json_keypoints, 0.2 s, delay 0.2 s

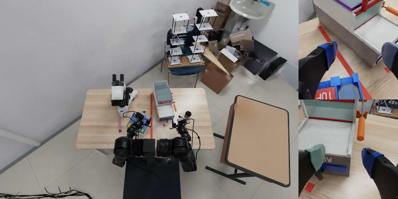R 306 -197 160, 93 28 -25, 30 -95 4, 47. L 307 27 222, 78 -56 -29, -58 -82 2, 57. Camera -167 -11 1354, 47 2 -88, 1 -100 -2
{"right": {"points": [194.6, -230.8, 191.0, 295.7, -165.2, 159.3, 315.8, -229.6, 161.6]}, "left": {"points": [213.4, 94.1, 257.1, 284.3, -4.2, 222.6, 328.9, 58.9, 221.0]}}

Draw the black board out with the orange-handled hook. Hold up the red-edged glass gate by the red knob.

{"right": {"points": [236.4, -233.6, 161.1, 347.7, -184.2, 139.7, 357.8, -243.2, 139.6]}, "left": {"points": [286.2, 20.0, 253.1, 360.8, -71.0, 213.3, 397.4, -18.6, 213.2]}}
